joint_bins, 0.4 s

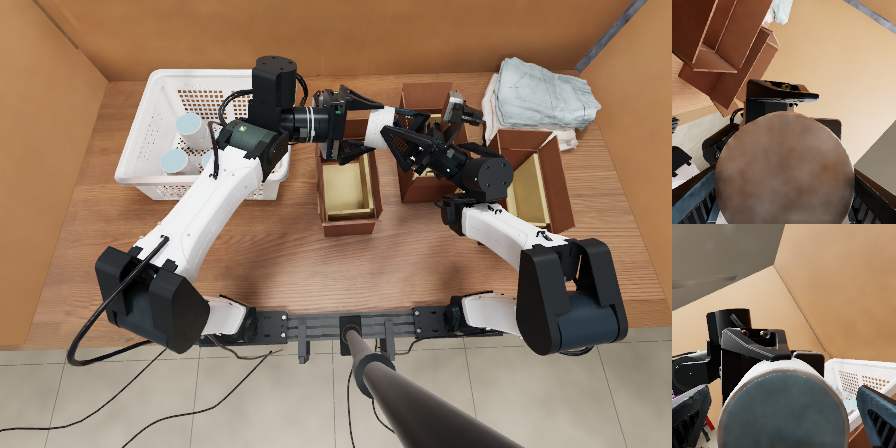R joints 8 82 32 82 -50 59, 320 -71 337, 44 84 33, 82 -23 -52, 91. L joints -22 87 74 -12 59 -98, 317 -41 330, 10 -97 -22, 51 -14 85, 72. Camera -27 33 790, 34 -1 -94, -3 -100 0

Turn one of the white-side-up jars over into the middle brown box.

128 128 128 128 128 128 255 128 128 129 127 128 128 89
